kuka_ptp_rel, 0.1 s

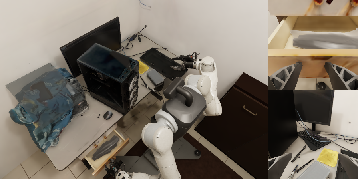R joints -124 -77 162 -125 28 30 75, 259 -400 259, 90 37 -23, 38 -92 0, 82. L joints 131 -74 -116 -81 -15 -11 -30, 216 416 -142, 82 -6 -56, -8 -100 0, 40. Camera -70 463 1194, 35 -43 -83, -77 -64 1

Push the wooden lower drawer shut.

L: PTP_REL {A1 -0.68, A2 0.16, A3 0.24, A4 -0.14, A5 0.17, A6 0.80, A7 0.27}
L: GRIP(39.8)
